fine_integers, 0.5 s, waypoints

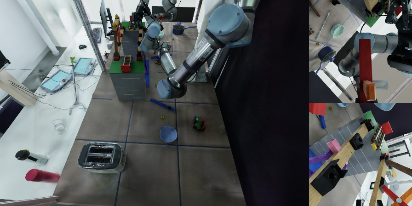R 612 -84 440, 31 81 -50, 46 33 82, 26. L 402 -43 518, -7 -98 -21, 66 -20 72, 20. Camera 384 1118 1019, 2 -57 -82, -100 -5 1
61171,-8400,44049,9068,25410,15608,2559,40181,-4260,51803,17150,5985,-5819,1964

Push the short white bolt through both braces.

61173,-8408,44039,9063,25409,15612,2555,45982,909,54310,19263,7812,-4951,8
